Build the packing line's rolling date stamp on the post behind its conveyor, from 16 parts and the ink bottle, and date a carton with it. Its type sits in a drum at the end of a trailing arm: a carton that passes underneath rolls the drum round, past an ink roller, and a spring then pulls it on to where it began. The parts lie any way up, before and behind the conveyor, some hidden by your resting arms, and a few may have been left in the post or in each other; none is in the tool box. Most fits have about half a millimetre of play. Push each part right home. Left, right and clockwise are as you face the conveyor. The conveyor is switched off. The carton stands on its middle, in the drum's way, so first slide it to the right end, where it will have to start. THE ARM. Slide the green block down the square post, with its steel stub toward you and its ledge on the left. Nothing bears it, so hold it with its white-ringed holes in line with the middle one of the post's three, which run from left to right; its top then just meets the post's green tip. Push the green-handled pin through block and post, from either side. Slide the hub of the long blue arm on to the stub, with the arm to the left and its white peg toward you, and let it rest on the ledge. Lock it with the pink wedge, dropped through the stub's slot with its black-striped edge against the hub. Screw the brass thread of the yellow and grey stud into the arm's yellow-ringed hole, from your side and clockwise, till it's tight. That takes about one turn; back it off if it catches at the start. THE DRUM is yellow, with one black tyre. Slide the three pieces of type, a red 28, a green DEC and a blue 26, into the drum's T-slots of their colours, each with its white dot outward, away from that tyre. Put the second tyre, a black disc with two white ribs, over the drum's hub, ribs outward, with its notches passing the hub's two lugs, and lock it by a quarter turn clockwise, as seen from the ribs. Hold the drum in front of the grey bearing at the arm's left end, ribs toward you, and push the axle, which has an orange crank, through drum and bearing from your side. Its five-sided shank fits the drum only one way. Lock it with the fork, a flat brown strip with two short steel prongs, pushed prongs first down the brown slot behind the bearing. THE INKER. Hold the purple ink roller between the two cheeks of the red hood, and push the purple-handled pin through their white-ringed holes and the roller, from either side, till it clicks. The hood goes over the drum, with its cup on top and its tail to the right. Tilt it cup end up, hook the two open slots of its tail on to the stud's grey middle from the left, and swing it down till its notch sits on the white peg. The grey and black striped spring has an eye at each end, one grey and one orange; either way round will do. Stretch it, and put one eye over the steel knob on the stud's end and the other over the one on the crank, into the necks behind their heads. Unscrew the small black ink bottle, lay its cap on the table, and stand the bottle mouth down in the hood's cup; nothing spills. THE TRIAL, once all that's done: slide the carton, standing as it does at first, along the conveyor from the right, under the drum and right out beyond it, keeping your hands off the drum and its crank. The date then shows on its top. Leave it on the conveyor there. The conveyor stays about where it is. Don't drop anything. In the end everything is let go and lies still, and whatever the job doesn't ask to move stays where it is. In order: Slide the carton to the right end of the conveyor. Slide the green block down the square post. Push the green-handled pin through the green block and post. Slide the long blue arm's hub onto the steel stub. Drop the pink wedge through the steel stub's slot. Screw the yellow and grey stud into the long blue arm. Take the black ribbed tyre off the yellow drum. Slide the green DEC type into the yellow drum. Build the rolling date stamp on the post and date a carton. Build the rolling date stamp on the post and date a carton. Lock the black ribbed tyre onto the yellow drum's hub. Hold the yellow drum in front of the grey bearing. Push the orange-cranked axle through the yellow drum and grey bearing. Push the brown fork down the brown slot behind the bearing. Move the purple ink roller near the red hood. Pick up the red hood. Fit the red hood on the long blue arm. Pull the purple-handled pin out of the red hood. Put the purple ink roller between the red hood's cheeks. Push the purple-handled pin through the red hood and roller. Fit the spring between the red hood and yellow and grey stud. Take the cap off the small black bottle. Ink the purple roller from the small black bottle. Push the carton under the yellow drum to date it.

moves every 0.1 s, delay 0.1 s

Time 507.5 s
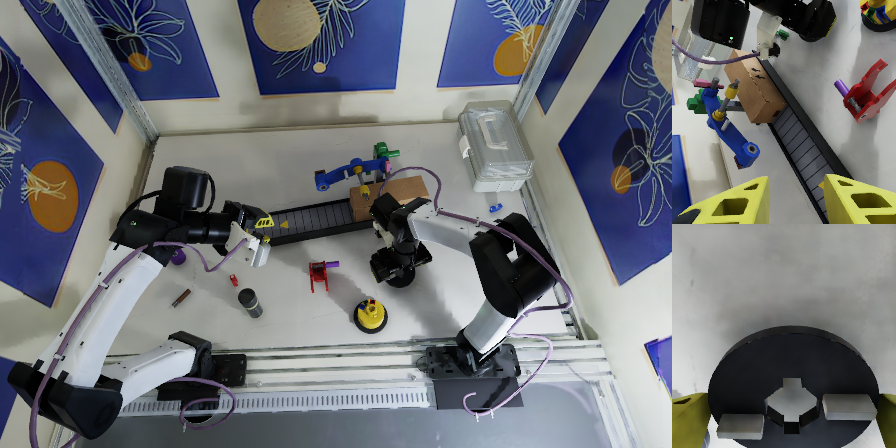C557 R532727359500600501592500540083 L462667354570564532467569435025

R501525498
R501522498
R501520498
R501517498
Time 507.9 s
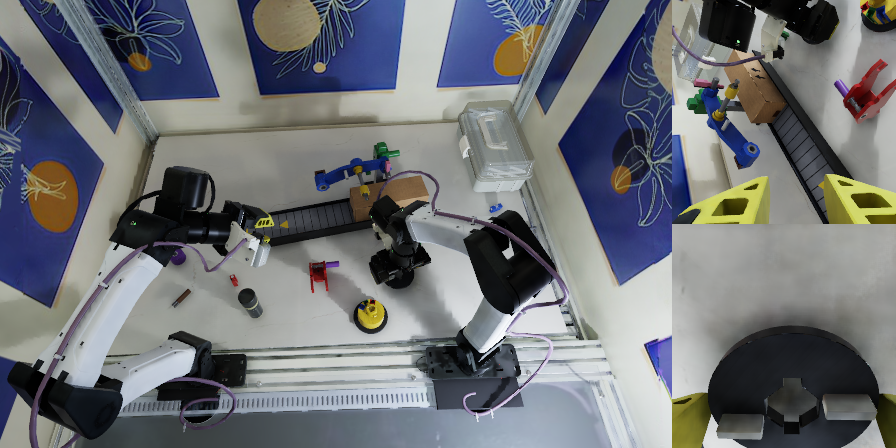C557 R532730359500600501592500540083 L462667354570564532467569435025

R502516497
R503516496498498499490
R503516495497498499490
R502513496
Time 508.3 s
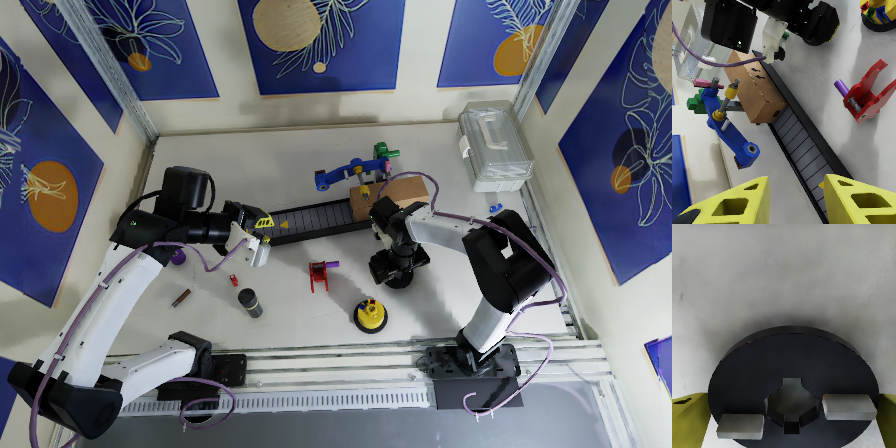C557 R532731359500600501591500541083 L462667354570564532467569435025

R501507499
R499502500
hold
hold
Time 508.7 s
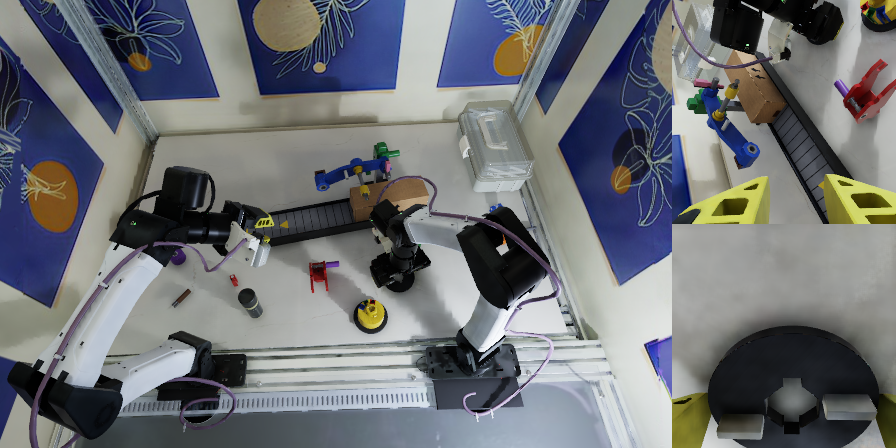C557 R533734358501600499591500542083 L462667354570564532467569435025

hold
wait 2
R500501499500500500514
R500501499500500500511
R500501499500500500508
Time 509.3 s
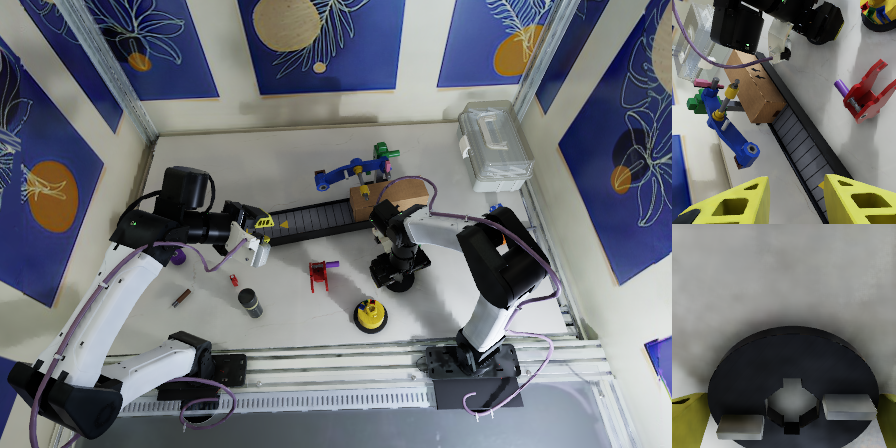C557 R533734358500600499591500542088 L462667354570564532467569435025

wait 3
R499490500
R499480500
R502469503501503500500
R505457508503507501500
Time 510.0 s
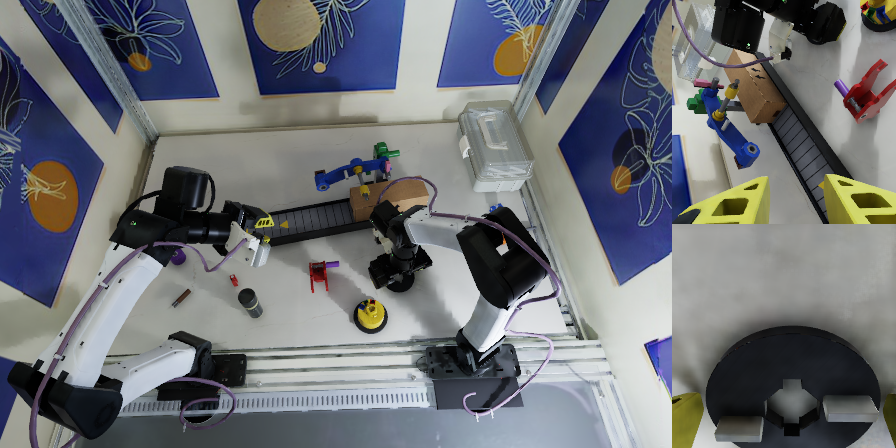C557 R533734358501600498591500542092 L462667354570564532467569435025

R510457516507513501500
R516463520509519501500
R521471521509522500460
R522475522509524500460
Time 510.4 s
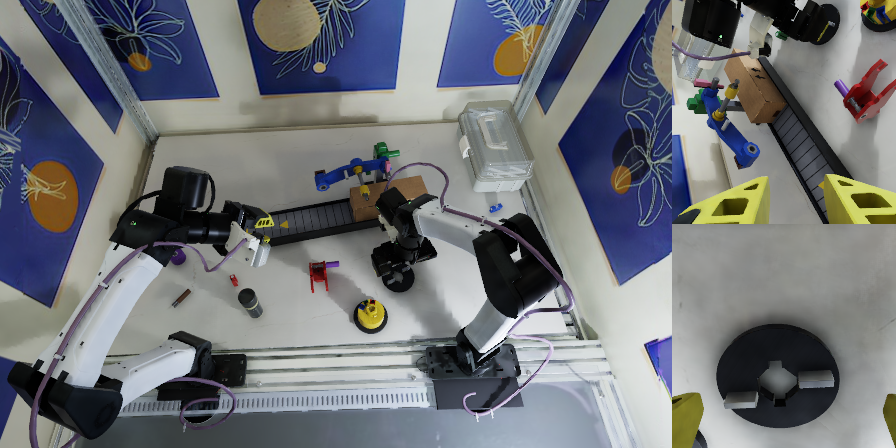C557 R535725362498600503595501533084 L462667354570564532467569435025

R522474525511524499472
R522472528513525499493
R516474523512518499500
R515475523512518499500
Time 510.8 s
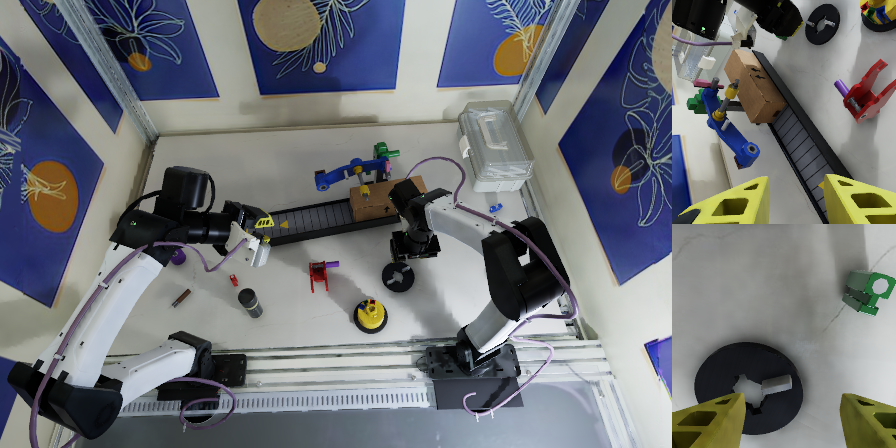C557 R540723367499600508599500512047 L462667354570564532467569435025

R514475524512517499500
R514475526512517499500
R511476523512513499500
R510477521512512499500
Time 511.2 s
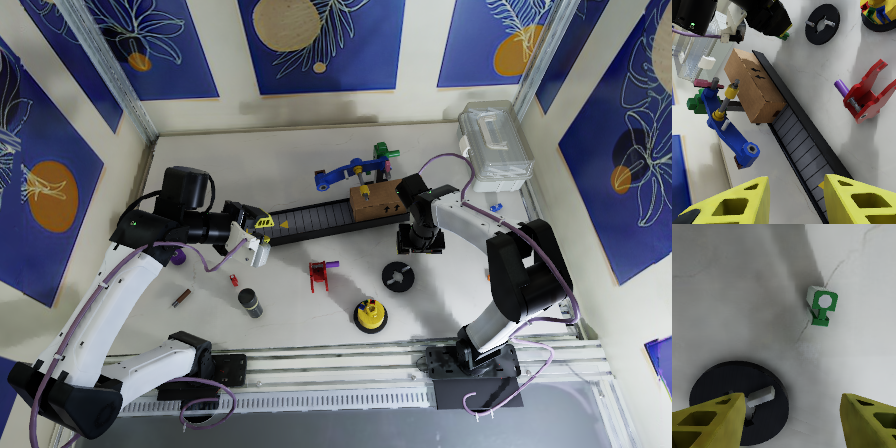C557 R544721370501599512600500499047 L462667354570564532467569435025

R510477519511511499500
R510477521511511500500
R510477521512511500500
R509476522512511500500
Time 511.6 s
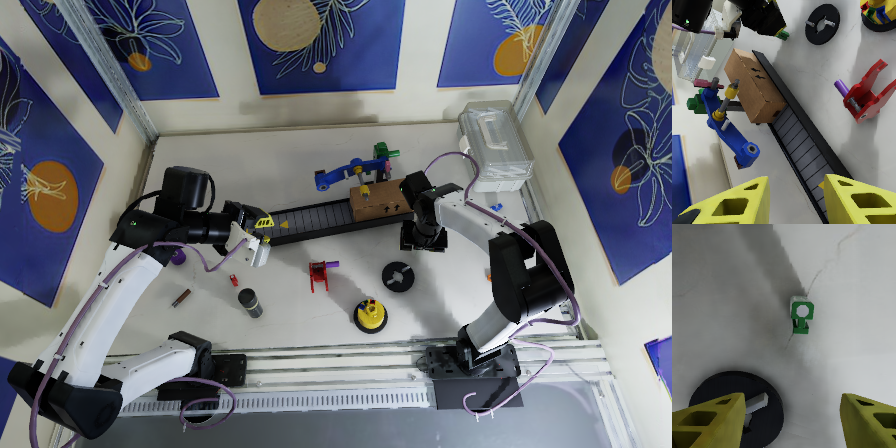C557 R546720371502599514600499492047 L462667354570564532467569435025

R509476523512511499500
R508477521512510499500
R506478519511508499500
R505480517510506499500
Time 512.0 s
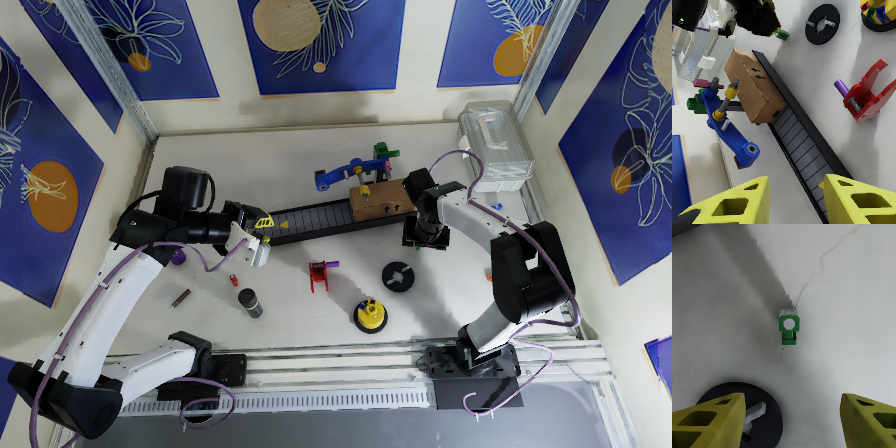C557 R547719373503599516599500486047 L462667354570564532467569435025

R504480516510505499500
R504480516510504499500
R504480516510504499500
R503482514508504499500
